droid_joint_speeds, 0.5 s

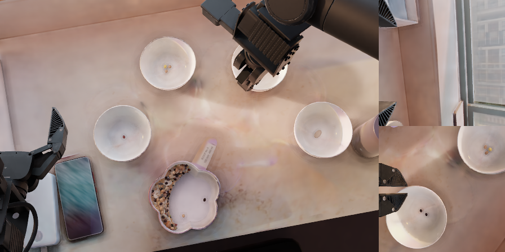R joints -85 -22 96 -62 -119 74 -31, 485 -126 89, 0 -1 -100, 55 -83 1, 12. L joints 22 23 13 -136 26 39 -3, 474 296 211, 94 -14 -31, -15 -99 -1, 108. Camera 208 54 998, 22 -4 -98, -18 -98 0

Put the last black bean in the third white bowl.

[0.12, -0.08, 0.06, -0.91, -0.54, -0.33, -0.78, 0.90, 0.00, 0.00, 0.00, 0.00, 0.00, 0.00, 0.00, 0.00]
